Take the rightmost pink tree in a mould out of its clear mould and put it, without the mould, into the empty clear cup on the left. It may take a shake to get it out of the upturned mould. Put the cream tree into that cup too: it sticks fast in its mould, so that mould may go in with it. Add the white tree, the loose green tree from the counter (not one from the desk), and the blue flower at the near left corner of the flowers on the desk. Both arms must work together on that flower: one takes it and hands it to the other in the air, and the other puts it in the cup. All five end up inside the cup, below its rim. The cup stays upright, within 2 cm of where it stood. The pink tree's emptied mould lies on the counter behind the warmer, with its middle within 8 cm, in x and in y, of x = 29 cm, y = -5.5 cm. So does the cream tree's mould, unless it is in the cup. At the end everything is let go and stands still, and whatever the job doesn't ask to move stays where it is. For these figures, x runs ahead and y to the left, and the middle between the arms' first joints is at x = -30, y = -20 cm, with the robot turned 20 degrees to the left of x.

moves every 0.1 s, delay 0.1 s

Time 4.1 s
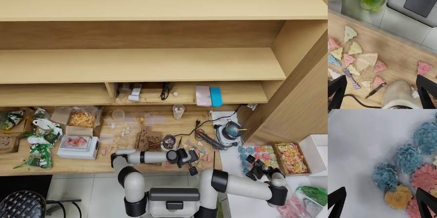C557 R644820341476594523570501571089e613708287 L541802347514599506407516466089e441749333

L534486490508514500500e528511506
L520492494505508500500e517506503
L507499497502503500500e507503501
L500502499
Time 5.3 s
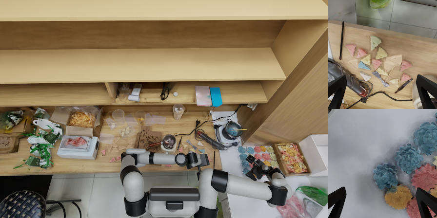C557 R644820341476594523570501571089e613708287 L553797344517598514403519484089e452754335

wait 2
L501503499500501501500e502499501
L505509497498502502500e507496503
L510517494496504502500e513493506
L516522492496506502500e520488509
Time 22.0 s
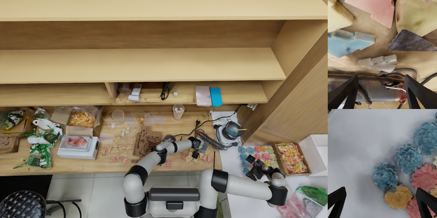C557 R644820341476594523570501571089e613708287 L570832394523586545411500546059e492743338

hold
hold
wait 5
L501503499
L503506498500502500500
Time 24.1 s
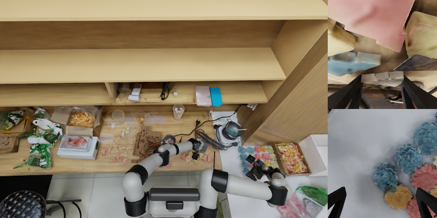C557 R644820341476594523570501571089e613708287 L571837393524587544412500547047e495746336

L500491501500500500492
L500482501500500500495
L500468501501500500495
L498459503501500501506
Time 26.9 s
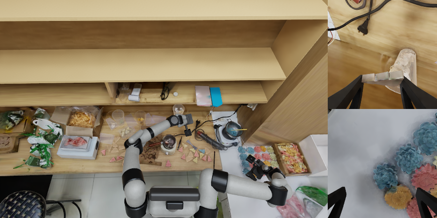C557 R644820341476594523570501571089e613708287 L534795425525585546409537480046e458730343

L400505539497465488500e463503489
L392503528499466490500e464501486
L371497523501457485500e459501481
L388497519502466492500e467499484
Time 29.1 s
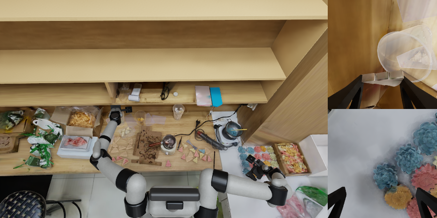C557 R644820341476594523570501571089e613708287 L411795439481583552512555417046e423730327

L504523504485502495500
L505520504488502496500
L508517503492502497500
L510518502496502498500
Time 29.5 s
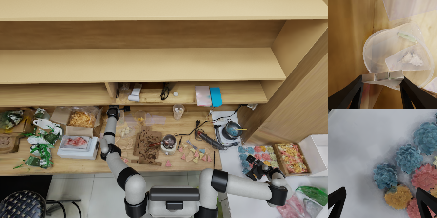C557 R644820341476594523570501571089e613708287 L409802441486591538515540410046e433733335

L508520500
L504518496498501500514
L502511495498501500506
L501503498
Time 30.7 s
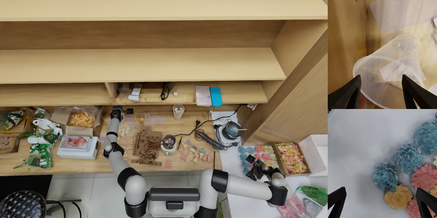C557 R644820341476594523570501571089e613708287 L414806439487591539512541409052e434731335

L499473478505498502500
L490488493502498501500
L493498499
hold
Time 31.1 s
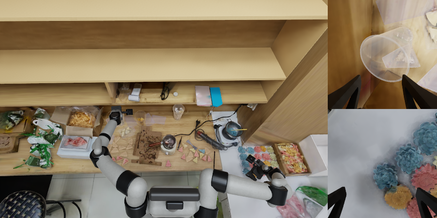C557 R644820341476594523570501571089e613708287 L414796433484588544512546412052e424722327

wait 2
L513500503501501499500e503501502
L546500510502502496500e510501508
L594499516504505492500e521501516
L643497514505510489500e533499523
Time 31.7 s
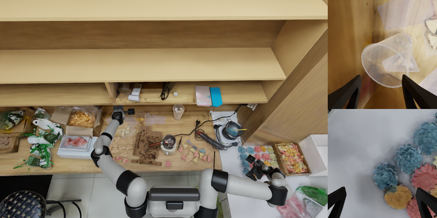C557 R644820341476594523570501571089e613708287 L423797434486588546514547413052e426722328

L602494508503509492500e524498516
L609492495501509493500e529496516
L623493474500506495500e538492517
L607495477500509496500e532495514
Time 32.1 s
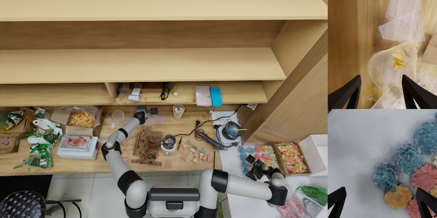C557 R644820341476594523570501571089e613708287 L466797435499587549512549413052e437721335

L626493460498514496500e540494515
L604496439497509503500e545489512
L619501411496515507500e555488511
L586498439497514503500e539493507
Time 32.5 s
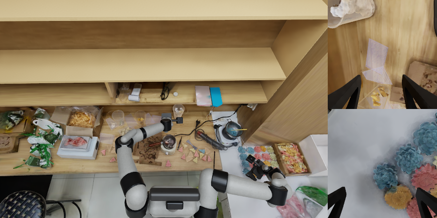C557 R644820341476594523570501571089e613708287 L513797415506589545499545411052e452718341

L551497446499510506500e532491502
L524503444500507512500e530489500
L537505431498512512500e535491499
L532499453499510506500e527495499
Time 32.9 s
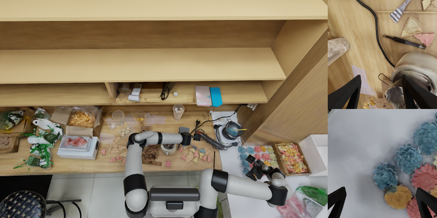C557 R644820341476594523570501571089e613708287 L535798389503591541481540411052e466716342

L507497487501503503500e510496499
L493501501
L495501501
L497500501
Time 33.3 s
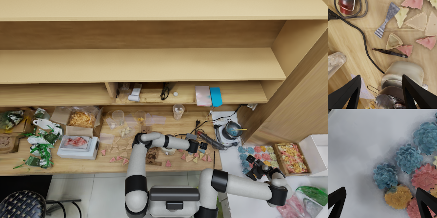C557 R644820341476594523570501571089e613708287 L541798381503591540474540412052e472714342

L497500501
L497500500
L497500500
L498500500
hold
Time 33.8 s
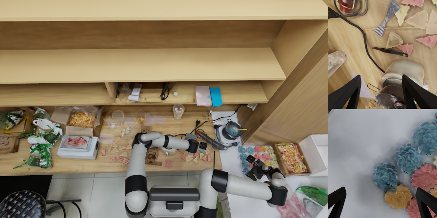C557 R644820341476594523570501571089e613708287 L541798381502591541474540412052e472715342

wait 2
L501503501e502502500
L505510505498500500500e505508501
L509519511495500500500e510516502
L515528512493501500500e514523502
L516534511491501501500e517528501
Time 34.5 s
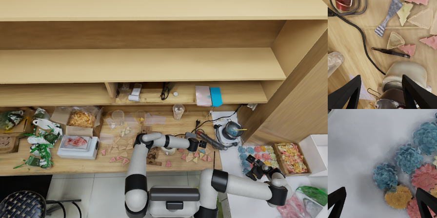C557 R644820341476594523570501571089e613708287 L541803385500593537474536410052e475718342

L515538508489502502500e520530499
L511541505488502504500e521530497
L506540502488502506500e522530495
L502537497488503507500e521527494
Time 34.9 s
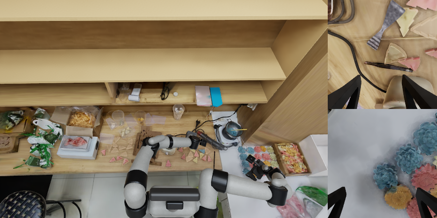C557 R644820341476594523570501571089e613708287 L543817390494597524472521407052e482729342

L499533493488503508500e520523493
L497526492490502508500e518519493
L497520491492501507500e514515494
L500512493495501504500e509509496
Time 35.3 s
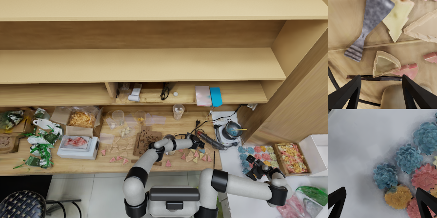C557 R644820341476594523570501571089e613708287 L540829389482598510468504405052e489737340

L502506495e504504498
L503502498
L503501499
L503501499
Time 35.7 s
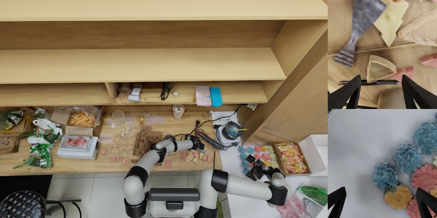C557 R644820341476594523570501571089e613708287 L540831388480598507468501405052e490739339

L502501499
L502501499
L502501499
hold
hold
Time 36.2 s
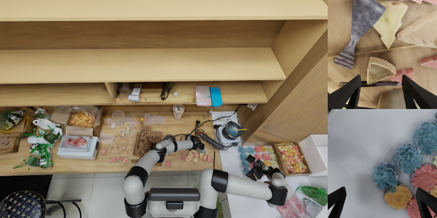C557 R644820341476594523570501571089e613708287 L541832388480598507468500405052e491739339

hold
hold
L500504500
L500509499500498500500
L500511499
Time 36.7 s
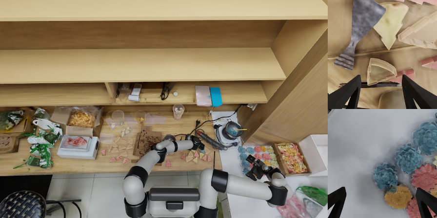C557 R644820341476594523570501571089e613708287 L540833388480598507468500405052e491739338

L502510499
L502507501
L502506500
L499503502
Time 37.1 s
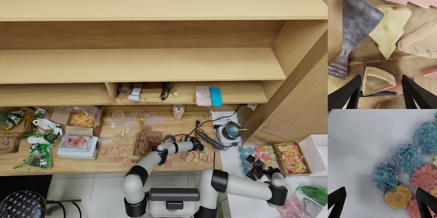C557 R644820341476594523570501571089e613708287 L540837387479598506469499405052e493742337

L496501503
L496500503
L497500503
L499499503501500500495
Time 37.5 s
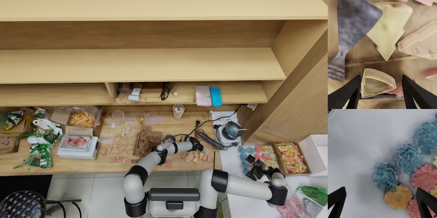C557 R644820341476594523570501571089e613708287 L539837387480598506469499405052e492742337

L500499502501500500495
L500499502501500499492
L499500502500500499492
L499499502500500500492
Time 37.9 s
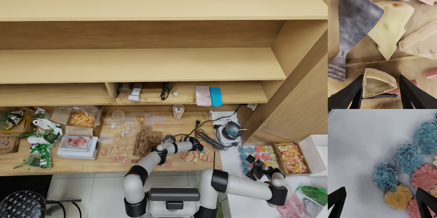C557 R644820341476594523570501571089e613708287 L539837388480598506469500405045e492742338

L500499501500500500495
L500491501500500500495
L500483500500500500506
L500468501504500498500
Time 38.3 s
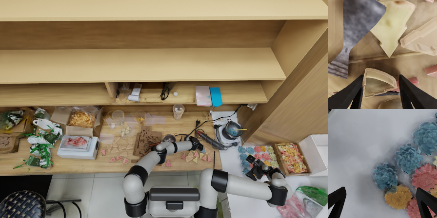C557 R644820341476594523570501571089e613708287 L540835388481598507468500405045e490741338

L498460501506500497500
L496454504511500495500
L495452505514499493500e464482509
L496451504514499492500e464485506
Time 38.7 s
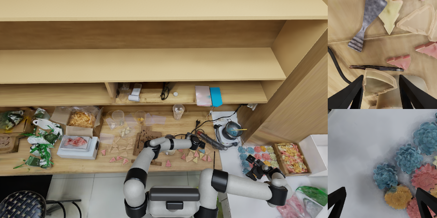C557 R644820341476594523570501571089e613708287 L541819387487598517468512406045e481733342

L495451505515499492500
L495451505515499492500
L497451504514499492500
L497471504509499495500
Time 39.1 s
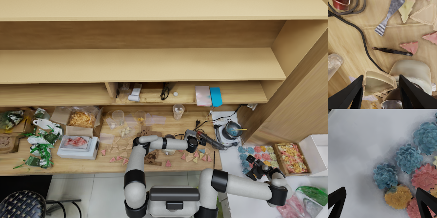C557 R644820341476594523570501571089e613708287 L541799388499593536472534410045e469728343

L497491503503500499500
L497501501
L499502499
hold
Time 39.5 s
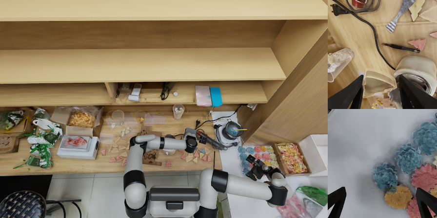C557 R644820341476594523570501571089e613708287 L540794389502591541473540412045e466726343

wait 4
L498500505500499499500e498502500
L490500518501497498500e493503500
L478500537501495496500e484504500
L461500556501492496500e476506499
L442502568502489496500e470507497
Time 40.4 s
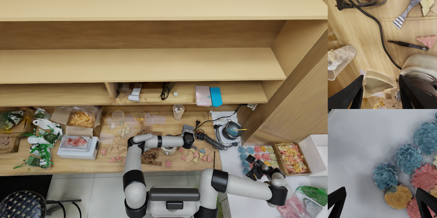C557 R644820341476594523570501571089e613708287 L535793398503591542477541412045e462727343

L423505571501488496500e465507495
L404507571502488497500e461508492
L385507566502487499500e459507489
L370511553501487500500e459506487
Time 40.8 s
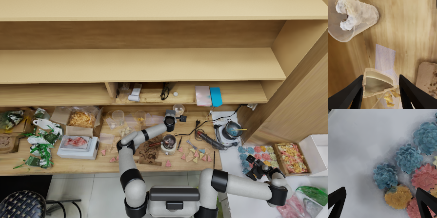C557 R644820341476594523570501571089e613708287 L504793428502589546493546411045e449729341

L362511538501487502500e460505484
L360509524501488503500e463503483
L368507510500489504500e467502483
L382505498499491504500e472501484
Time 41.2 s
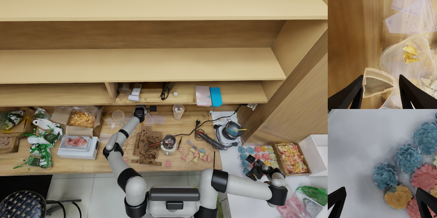C557 R644820341476594523570501571089e613708287 L451795443493588547506548412045e434730335

L403504490498493503500e477500486
L428503488498495502500e483499489
L459502491499497501500e490499493
L486501496e496500497
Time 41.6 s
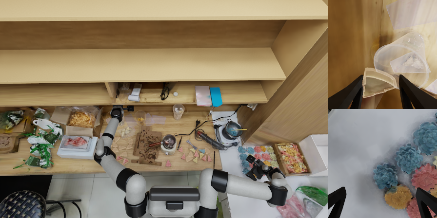C557 R644820341476594523570501571089e613708287 L414796440484588545512547412045e426730330

hold
L504499502
L504499501
L503499501
L503499501
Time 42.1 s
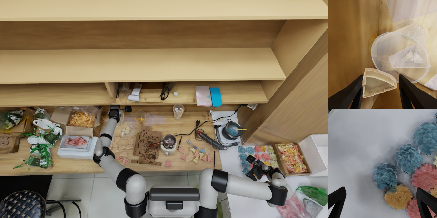C557 R644820341476594523570501571089e613708287 L412796439484588544513546412045e425730329

hold
hold
L502508500496500499500
L504516499492500497500
L504520498492500497500
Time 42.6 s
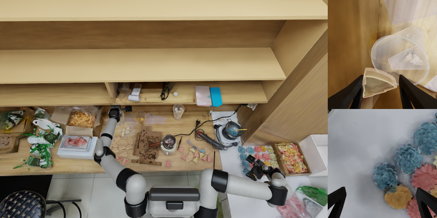C557 R644820341476594523570501571089e613708287 L412798439485590542513544411045e426731330

L505518498495500498500
L503518498
L501518498
L499511499499500500514
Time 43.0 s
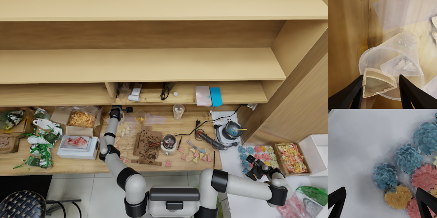C557 R644820341476594523570501571089e613708287 L414804439488592536514538408045e431733334

L499505499500500500506
hold
L499499501
hold
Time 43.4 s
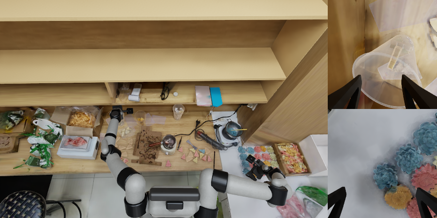C557 R644820341476594523570501571089e613708287 L414807438488593536514537408051e432735334

hold
hold
L499491500502500502500
L499483500504500502500
L497473501509500503505
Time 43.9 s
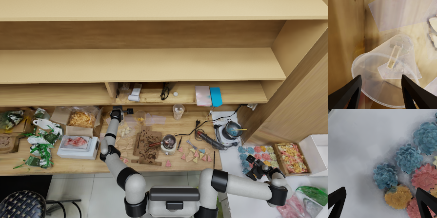C557 R644820341476594523570501571089e613708287 L415806438487592537513538408051e430734333

L493468502512499504505
L492473498513499505511
L492478497514499506509
L494488497508499503506
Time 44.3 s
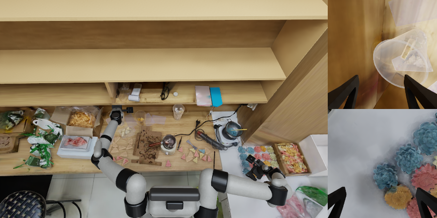C557 R644820341476594523570501571089e613708287 L414795439482583552510554417060e423730327

L495498497
L498503498
L499503498
L499503498
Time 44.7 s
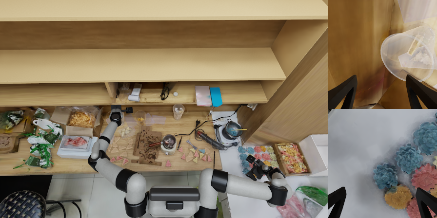C557 R644820341476594523570501571089e613708287 L413792439480580556509559420062e420729325

hold
hold
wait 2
L509501501500501499500e502500501
L534503505499503495500e507500506
